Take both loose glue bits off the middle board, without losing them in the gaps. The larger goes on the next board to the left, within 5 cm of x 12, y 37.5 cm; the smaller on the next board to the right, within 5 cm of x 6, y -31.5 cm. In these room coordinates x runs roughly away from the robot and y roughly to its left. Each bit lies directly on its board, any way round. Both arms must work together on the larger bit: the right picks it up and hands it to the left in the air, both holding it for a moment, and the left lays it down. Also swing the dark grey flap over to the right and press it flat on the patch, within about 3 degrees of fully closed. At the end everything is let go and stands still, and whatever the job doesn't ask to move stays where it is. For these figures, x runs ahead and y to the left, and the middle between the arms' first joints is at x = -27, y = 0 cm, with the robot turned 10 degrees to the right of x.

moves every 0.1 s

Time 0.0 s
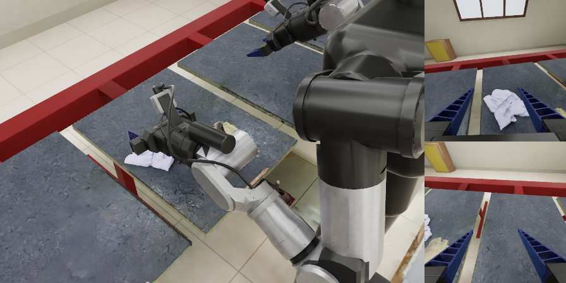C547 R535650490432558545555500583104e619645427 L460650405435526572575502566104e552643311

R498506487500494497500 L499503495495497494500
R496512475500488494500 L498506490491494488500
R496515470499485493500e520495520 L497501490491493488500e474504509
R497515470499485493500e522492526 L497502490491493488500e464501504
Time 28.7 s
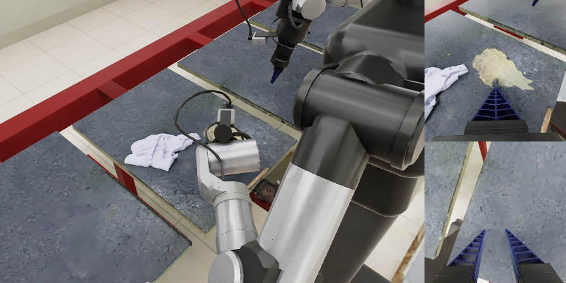C547 R551676485476597508530500595050e628601480 L511685413504567574600500494000e517630297

R500487500500501500513 L501500506
R499486501501501500506 L501500506
R500489500 L501500504
R500493500 L501500503
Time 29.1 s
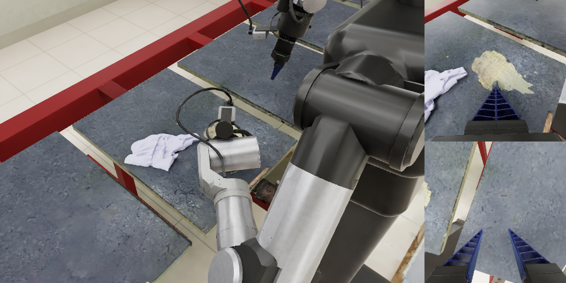C547 R551672485476597508531499595060e628599481 L512685415504567574600500494000e517631299

R500497500 L501502503
L501504504
L500504504
L500502503
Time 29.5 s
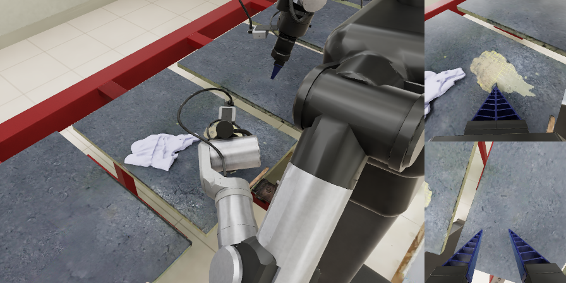C547 R551671485476597509531499595060e628599481 L512686416505567574600500494000e518632301

L500503502
L500505501
L500503500
L500502499
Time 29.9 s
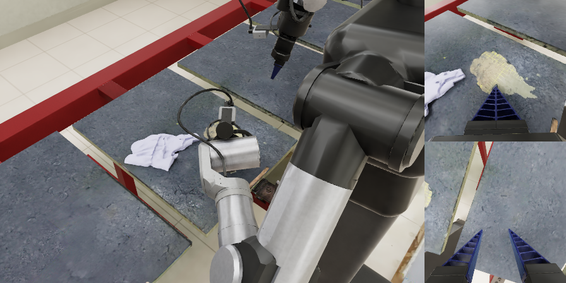C547 R551671485476597509531499595060e628599481 L512687417504566575600500494000e517632301

L500502498
L500502498
L500502498
L500502498
L500502498
L500502499
L500502499
L500502499
L500502499
L500502499
L500502499
L500502499
L499490494499500500514
L498478490499500500511
L495462482501500500540
L493453473502500500540
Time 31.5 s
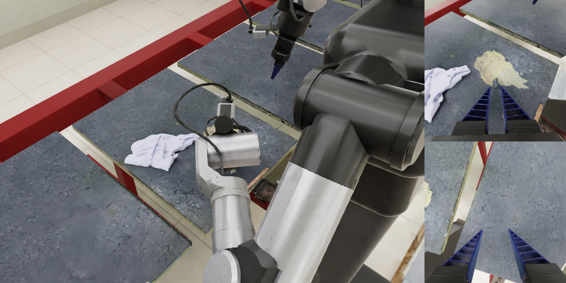C547 R551671485476597509531499595060e628599481 L511678410505568573600499494033e515628296

L495470483502500501536
L498488498502501501517
L500495503502500500506
L499495504
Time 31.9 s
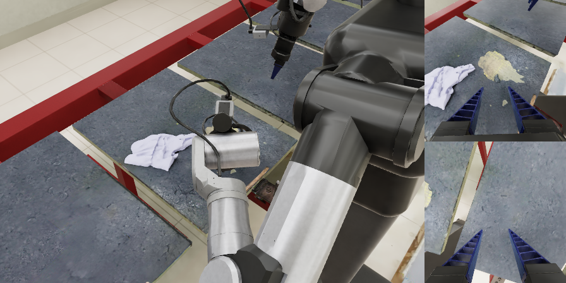C547 R551671485476597509531499595060e628599481 L510674406505568573600500493059e514623291

L500495504
L500495503
L499497502
L500498502
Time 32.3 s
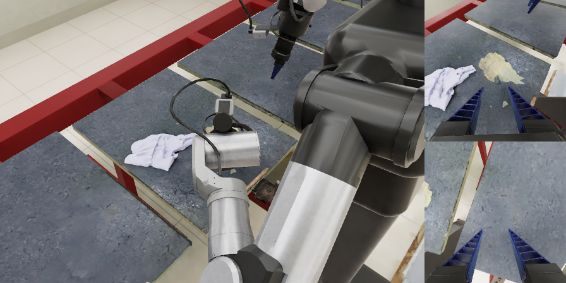C547 R551671485476597509531499595060e628599481 L510673407505567574600500494059e514623291

hold
hold
hold
hold
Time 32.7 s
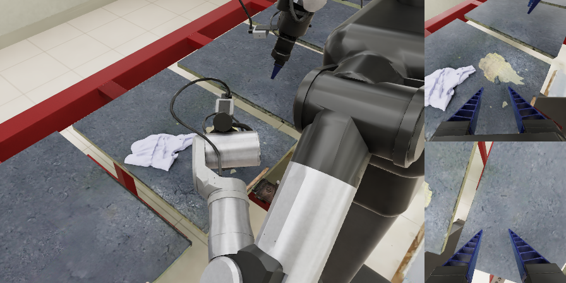C547 R551671485476597509531499595060e628599481 L510673407505567574600500494059e514623291

hold
hold
hold
hold
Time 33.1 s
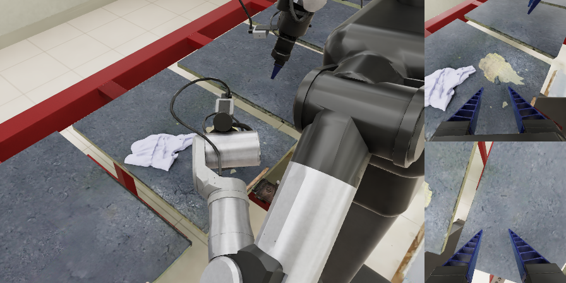C547 R551671485476597509531499595060e628599481 L510673407505567574600500494059e514623291

hold
hold
hold
hold
